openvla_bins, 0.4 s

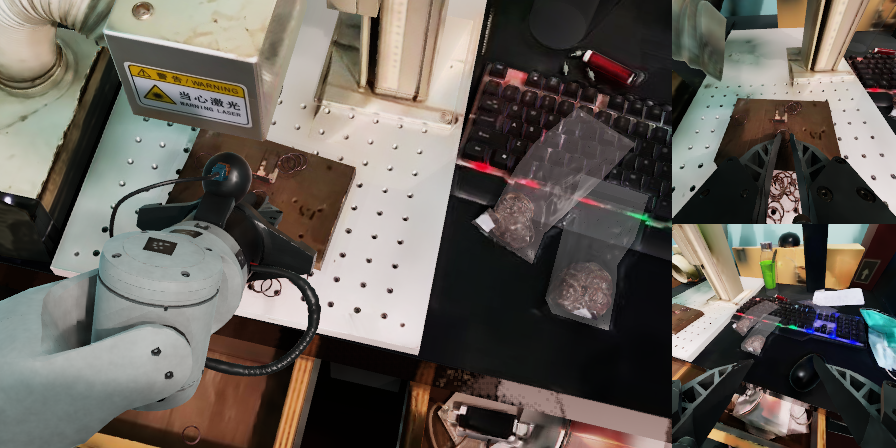R 325 116 678, -7 -48 87, 100 -3 7, 82. L -74 -19 814, 17 -31 93, 96 25 -9, 17. Camera 769, 0 -42 -91

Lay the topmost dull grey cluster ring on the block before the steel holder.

128 128 128 128 128 128 255 127 123 139 131 131 123 46
